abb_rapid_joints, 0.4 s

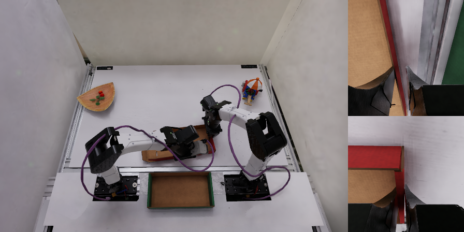R joints 27 99 61 -44 -1 19, 246 -159 4, 9 6 -99, 15 -99 -5, 8. L joints -66 96 61 -33 9 20, 126 -12 29, 1 -40 -92, -100 -4 1, 20. Camera -181 18 937, 51 1 -86, 0 -100 -1
T_ROB_R: MoveAbsJ [27.4,99.3,60.5,-44.5,-1.2,19.4], vmax, fine, tool0;
T_ROB_R: g_MoveTo 8.3;
T_ROB_L: MoveAbsJ [-66.5,95.8,61.0,-33.2,9.1,20.0], vmax, fine, tool0;
T_ROB_L: g_MoveTo 20.2;

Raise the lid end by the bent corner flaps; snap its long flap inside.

T_ROB_R: MoveAbsJ [27.3,99.3,60.2,-47.6,0.3,22.0], vmax, fine, tool0;
T_ROB_R: g_MoveTo 0.0;
T_ROB_L: MoveAbsJ [-66.0,86.9,65.2,-46.0,4.9,7.9], vmax, fine, tool0;
T_ROB_L: g_MoveTo 20.4;
